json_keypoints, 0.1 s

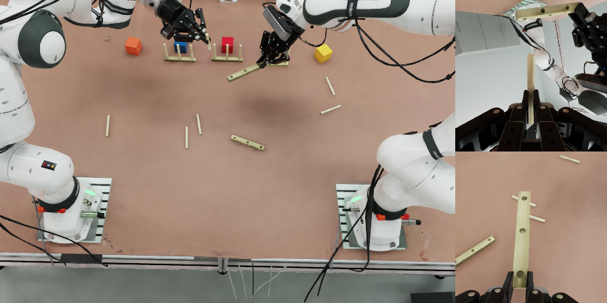R 427 -119 243, -30 54 -79, 87 49 0, 17. L 422 66 358, -64 -76 -11, 73 -64 22, 8. Camera -315 0 1169, 40 -1 -91, 2 -100 2
{"right": {"points": [462.8, -183.4, 337.3, 410.8, -127.8, 242.8, 443.1, -109.8, 242.9]}, "left": {"points": [498.3, 158.0, 371.0, 432.0, 57.5, 361.3, 411.5, 75.4, 355.3]}}

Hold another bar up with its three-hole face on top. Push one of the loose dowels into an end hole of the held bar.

{"right": {"points": [462.8, -183.3, 336.9, 418.0, -123.3, 242.7, 435.6, -113.4, 242.7]}, "left": {"points": [478.3, 133.0, 363.9, 408.9, 35.1, 353.3, 394.2, 48.1, 349.0]}}
